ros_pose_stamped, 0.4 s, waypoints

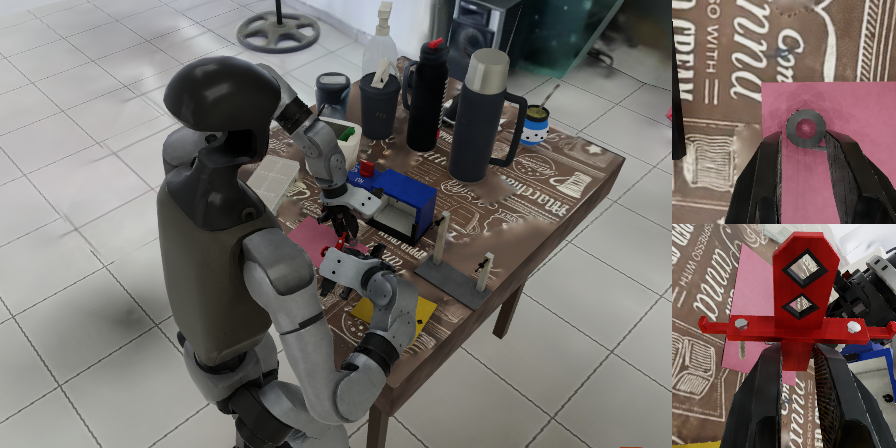R 184 -47 101, 15 92 -36, 66 18 73, 14. L 261 25 38, 9 -31 -95, -96 -27 0, 21. Camera -240 -574 864, 43 56 -71, 79 -61 0
right_pose: {position: {x: 0.1837, y: -0.0473, z: 0.1009}, orientation: {x: -0.334, y: -0.755, z: -0.545, w: 0.143}}
right_gripper: {position: 0.0139}
left_pose: {position: {x: 0.2610, y: 0.0248, z: 0.0379}, orientation: {x: 0.785, y: -0.597, z: 0.131, w: 0.100}}
left_gripper: {position: 0.0214}

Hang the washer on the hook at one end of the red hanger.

right_pose: {position: {x: 0.1839, y: -0.0470, z: 0.1017}, orientation: {x: -0.335, y: -0.753, z: -0.546, w: 0.149}}
right_gripper: {position: 0.0000}
left_pose: {position: {x: 0.2590, y: 0.0240, z: 0.0392}, orientation: {x: 0.785, y: -0.597, z: 0.127, w: 0.107}}
left_gripper: {position: 0.0173}
